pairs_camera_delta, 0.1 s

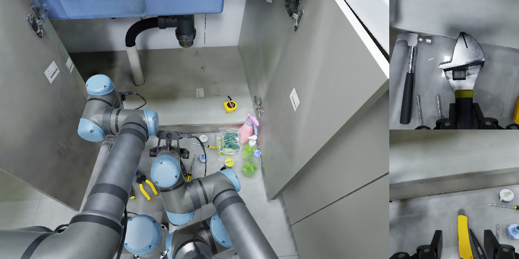R -92 75 893, -4 -13 99, 100 6 5, 51. L -285 19 950, 0 48 88, 97 -22 12, 21. Camera 1007, 0 -55 -84

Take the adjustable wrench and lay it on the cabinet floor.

R: position x=-62 y=+38 z=-14 rotation rx=+6.3 ry=+2.1 rz=-5.0 grip=-1 | L: position x=-14 y=-9 z=-10 rotation rx=+1.6 ry=-0.7 rz=+1.1 grip=-21
